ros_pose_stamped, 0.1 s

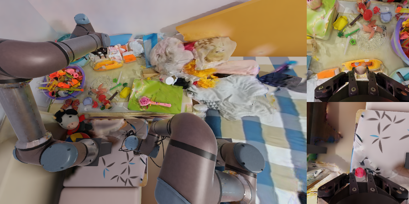R 58 115 476, 1 -3 -100, -9 100 -3, 33. L 749 438 657, -1 1 -100, -11 99 2, 39. Camera 73 2 1429, 32 0 -95, 0 -100 0
right_pose: {position: {x: 0.0581, y: 0.1145, z: 0.4760}, orientation: {x: -0.043, y: 0.999, z: -0.014, w: 0.006}}
right_gripper: {position: 0.0333}
left_pose: {position: {x: 0.7491, y: 0.4377, z: 0.6572}, orientation: {x: 0.057, y: -0.998, z: -0.008, w: 0.007}}
left_gripper: {position: 0.0392}

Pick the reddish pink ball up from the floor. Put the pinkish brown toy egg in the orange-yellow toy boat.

right_pose: {position: {x: 0.0840, y: 0.1298, z: 0.4558}, orientation: {x: -0.043, y: 0.999, z: -0.001, w: 0.001}}
right_gripper: {position: 0.0077}
left_pose: {position: {x: 0.7754, y: 0.4562, z: 0.6387}, orientation: {x: 0.083, y: -0.997, z: -0.002, w: -0.001}}
left_gripper: {position: 0.0076}
